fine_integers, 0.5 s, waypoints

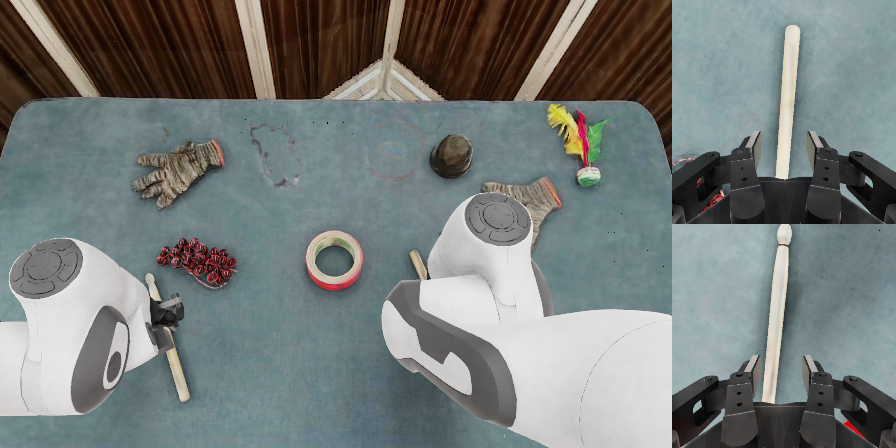R 424 -181 72, -1 -1 -100, -50 86 -1, 38. L 328 282 74, -2 1 -100, -53 85 2, 41. Camera 218 -18 852, 38 2 -92, 8 -100 1
42377,-18075,7221,8148,-30230,160,3779,32787,28164,7377,8625,-30014,-209,4138

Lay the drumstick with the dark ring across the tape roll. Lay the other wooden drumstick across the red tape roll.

40994,-19794,7750,6581,-30637,30,3773,31957,28505,7672,7633,-30493,10,4188
